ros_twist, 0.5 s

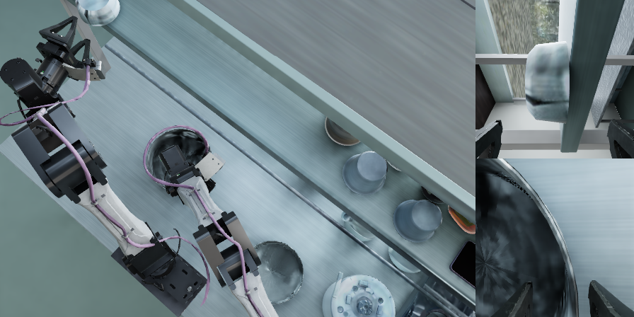R 236 311 53, 31 10 -94, -1 -99 -11, 39. L 261 649 444, 97 26 -2, -1 -3 -100, 77. Camera 44 13 1305, 24 20 -95, 64 -77 0

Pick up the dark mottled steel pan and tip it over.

right_twist: {linear: {x: -0.001, y: -0.001, z: -0.001}, angular: {x: -0.01, y: 0.00, z: 0.00}}
right_gripper: {position: 0.040}
left_twist: {linear: {x: 0.000, y: 0.000, z: 0.000}, angular: {x: 0.00, y: 0.00, z: 0.00}}
left_gripper: {position: 0.077}
